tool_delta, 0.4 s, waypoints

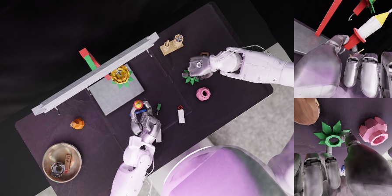R 226 1002 191, 0 100 0, 95 0 -30, 36, tips -53 -72 197, -51 -120 198, -27 -77 97, -7 -80 91, 11 -88 81. L -34 861 41, -43 -25 87, 89 3 45, 14, tips -45 83 190, -45 107 191, -27 77 97, -6 80 92, 12 87 83. Camera 1045, 0 100 8, 100 0 0

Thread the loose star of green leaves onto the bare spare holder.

R500500488500500500481t500500500m500500500 L500500500500500500486
